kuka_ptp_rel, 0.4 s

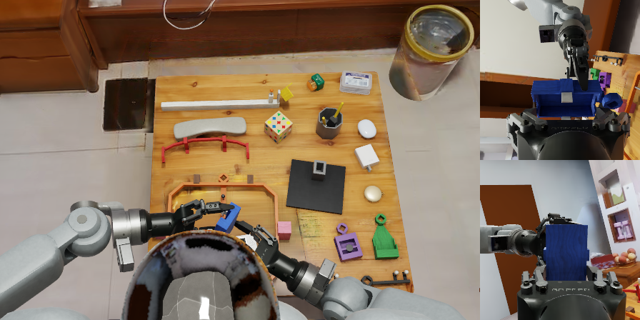R joints -61 29 -40 113 44 35 -7, 286 5 243, 50 86 9, 85 -46 -25, 63. L joints 69 -27 5 -119 42 -33 3, 310 -8 260, 17 -96 -23, -18 20 -96, 94. Camera -64 -32 1318, 44 0 -90, 0 -100 0

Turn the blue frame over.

R: GRIP(75.8)
L: PTP_REL {A1 -0.03, A2 0.03, A3 0.03, A4 -0.02, A5 -0.09, A6 0.03, A7 0.00}
L: GRIP(53.7)
